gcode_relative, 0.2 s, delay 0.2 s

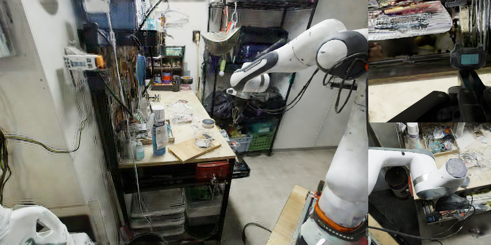R 515 -227 95, 6 10 -99, -72 70 2, 6. Camera 87 641 560, 62 -65 -44, -72 -70 1

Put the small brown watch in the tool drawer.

G91 G1 X0.0 Y-6.7 Z-21.0 A0.1 B-0.5 C1.5 S0.0
